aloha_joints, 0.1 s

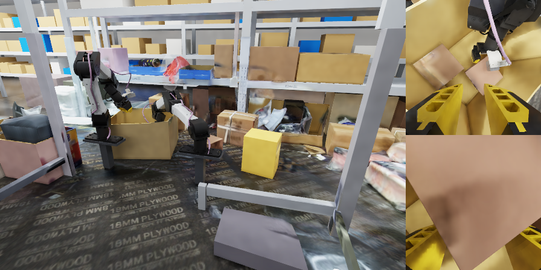R joints 47 170 141 -69 -28 -113, 283 146 65, -42 25 -87, 39 92 7, 79. L joints 20 76 45 -48 30 43, 254 275 270, 34 -40 -85, -48 -85 21, 35. Camera -907 -541 665, 89 25 -38, 28 -96 0
[0.346, 1.319, 0.793, -0.833, 0.515, 0.744, 0.37, 0.822, 2.961, 2.469, -1.202, -0.494, -1.967, 0.83]

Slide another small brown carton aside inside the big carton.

[0.371, 1.278, 0.815, -0.870, 0.530, 0.687, 0.38, 0.846, 2.959, 2.454, -1.108, -0.555, -1.748, 0.83]
